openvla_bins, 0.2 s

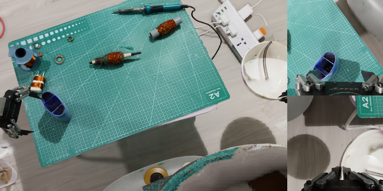R 414 9 1076, -30 18 94, -32 -94 8, 9. L -283 52 944, 36 18 91, -20 97 -11, 86. Camera 1080, 0 -26 -97

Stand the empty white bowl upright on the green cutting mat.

121 120 109 129 127 128 0 131 123 128 130 120 147 210
